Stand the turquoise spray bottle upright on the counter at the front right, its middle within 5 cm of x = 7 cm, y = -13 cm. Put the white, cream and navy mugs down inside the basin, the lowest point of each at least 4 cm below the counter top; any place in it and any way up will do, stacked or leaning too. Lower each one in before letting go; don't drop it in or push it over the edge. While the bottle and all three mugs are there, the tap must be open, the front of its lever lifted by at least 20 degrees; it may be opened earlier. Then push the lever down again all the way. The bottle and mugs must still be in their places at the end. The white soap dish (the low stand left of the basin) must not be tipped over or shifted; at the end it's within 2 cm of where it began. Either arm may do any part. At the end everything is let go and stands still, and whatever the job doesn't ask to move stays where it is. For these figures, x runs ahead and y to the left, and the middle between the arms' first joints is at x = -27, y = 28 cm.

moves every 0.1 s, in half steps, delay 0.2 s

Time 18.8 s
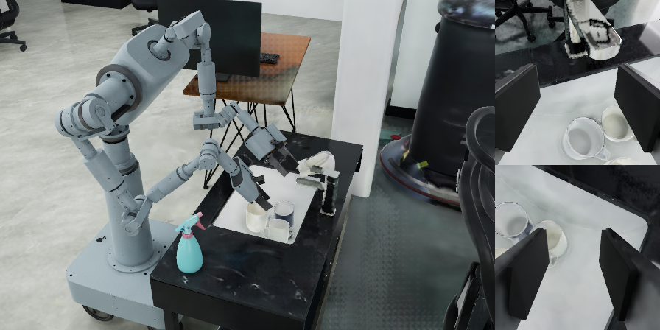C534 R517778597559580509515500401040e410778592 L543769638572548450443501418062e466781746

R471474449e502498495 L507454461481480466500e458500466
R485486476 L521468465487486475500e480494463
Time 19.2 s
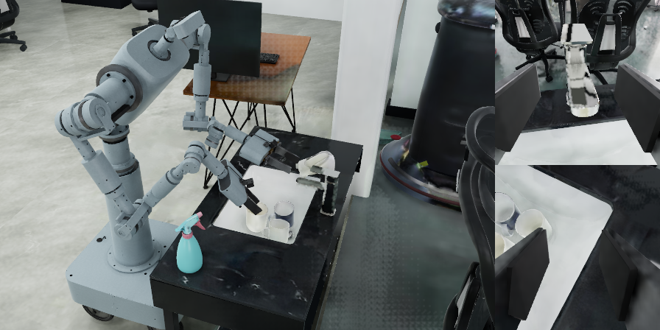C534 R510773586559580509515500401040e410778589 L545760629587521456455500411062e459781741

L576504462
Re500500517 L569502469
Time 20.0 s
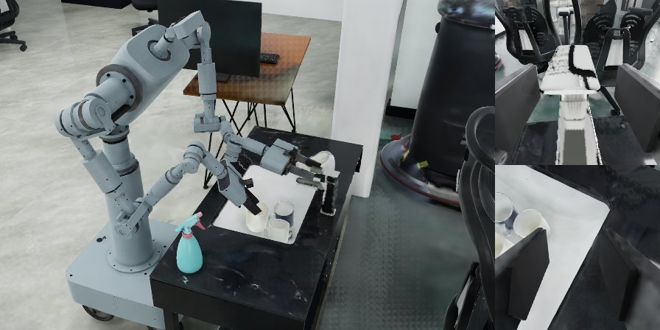C534 R510773586559580509515500401040e411778591 L563760620589517458458500409062e471776733

hold
hold
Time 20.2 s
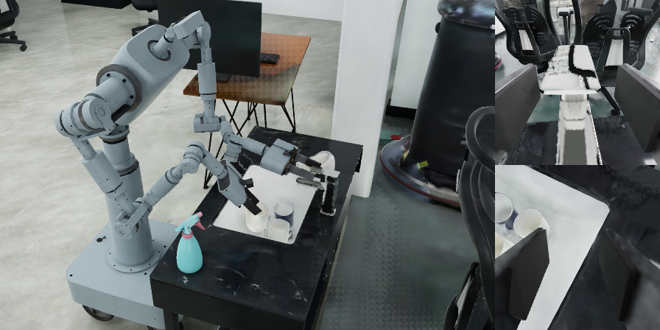C534 R510773586559580509515500401040e411778591 L563760620589517458458500409062e471776733

hold
L501500502500500500472
L502500506500500500472
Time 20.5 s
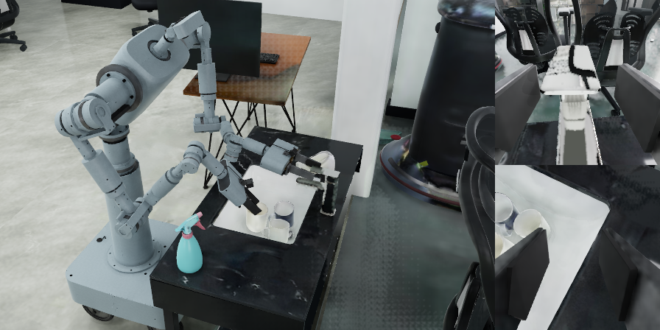C534 R510773586559580509515500401040e411778591 L563760620589517458458500409062e471776733

L502500506500498500489
L500500500500500500494
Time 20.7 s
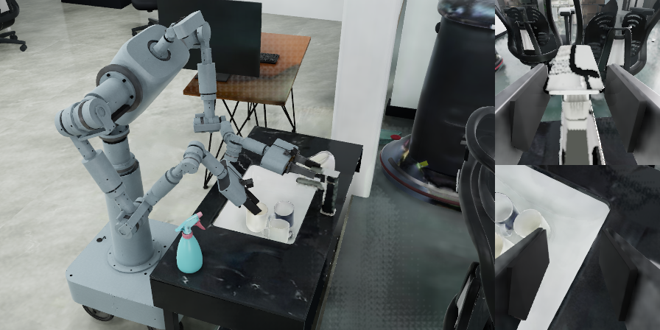C534 R510773586559580509515500401040e411778591 L563760622590517459459500409040e471776733

L500496500503502508494
L500490500507500514494
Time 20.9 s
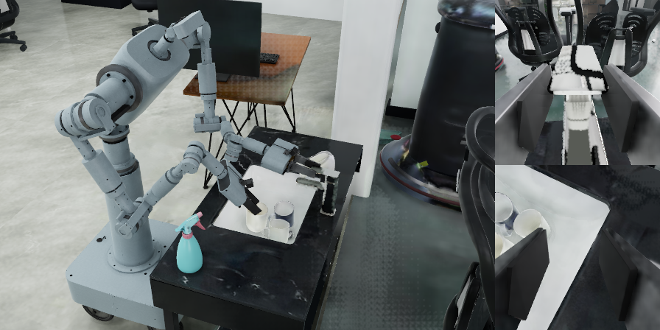C534 R510773586559580509515500401040e411778591 L563760622590517459459500409040e472776733

L503482497512500528504e532472459
L504476494515500537500e552456443
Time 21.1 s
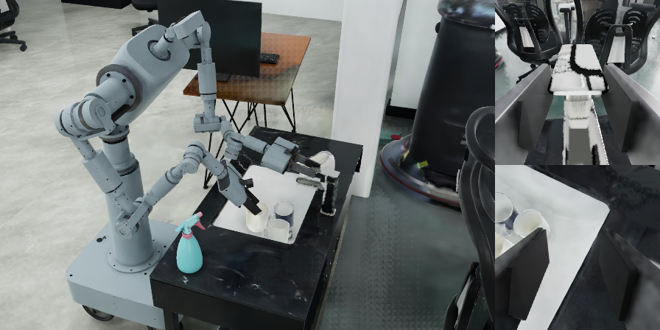C534 R510773586559580509515500401040e411778591 L563759622589523460458501409040e473774731

L507464491513500536500
L511462490514500538500
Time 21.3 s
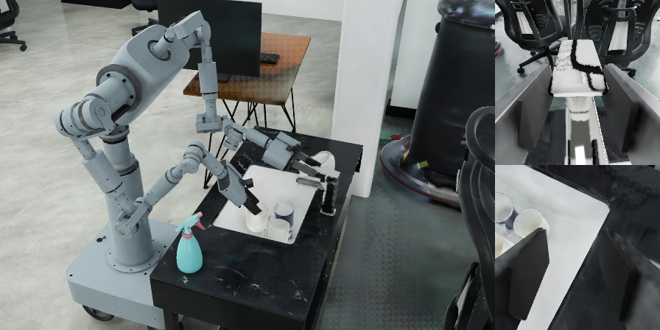C534 R510773586559580509515500401040e411778591 L564758621584539462458502409040e476770725

L509468490511500530500e562436448
L507474491507500521500e568446476
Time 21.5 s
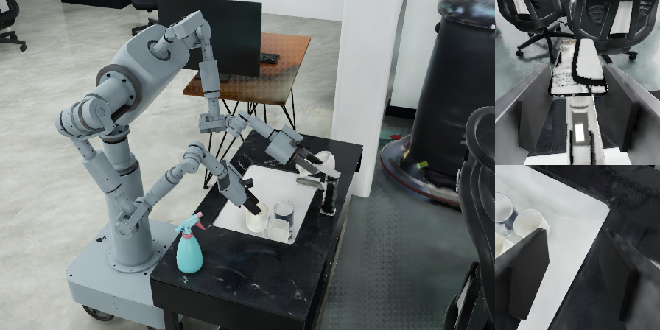C534 R510773586559580509515500401040e411778591 L564755621577553465458502409040e482764718

L508484497503500509500
L503490497
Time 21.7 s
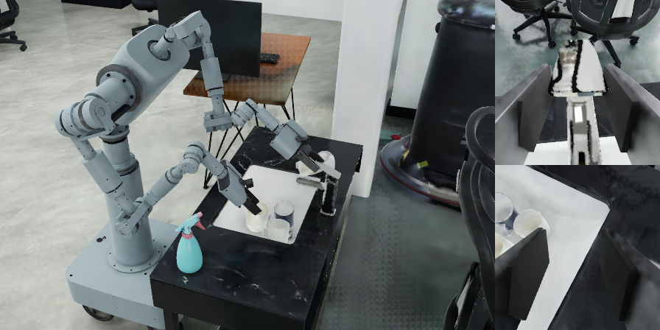C534 R510773586559580509515500401040e411778591 L565754621572561468458502409040e487759714

hold
hold
